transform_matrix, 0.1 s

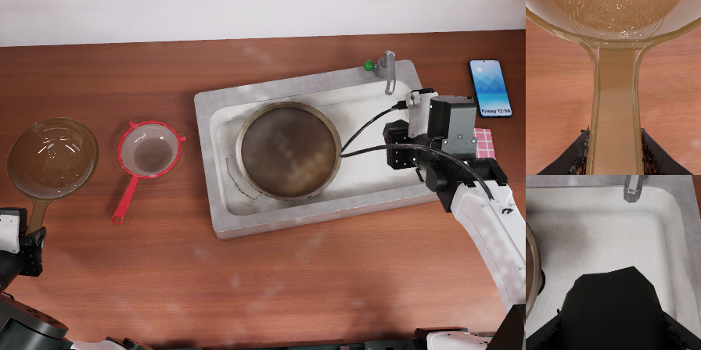R 393 -237 161, 66 7 -75, 11 -99 1, 47. L 259 482 59, 75 -9 -65, -13 -99 -1, 24. Camera 19 34 909, 38 -1 -93, -4 -100 -1
right matrix: 0.742 0.112 0.661 0.393 0.088 -0.994 0.070 -0.237 0.664 0.006 -0.747 0.161; gripper: 0.047
left matrix: 0.647 -0.130 0.751 0.259 -0.094 -0.991 -0.090 0.482 0.757 -0.012 -0.654 0.059; gripper: 0.024

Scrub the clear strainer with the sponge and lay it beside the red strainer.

right matrix: 0.749 0.110 0.654 0.391 0.080 -0.994 0.076 -0.237 0.658 -0.004 -0.753 0.158; gripper: 0.006
left matrix: 0.655 -0.129 0.745 0.258 -0.093 -0.992 -0.091 0.483 0.750 -0.010 -0.661 0.058; gripper: 0.021
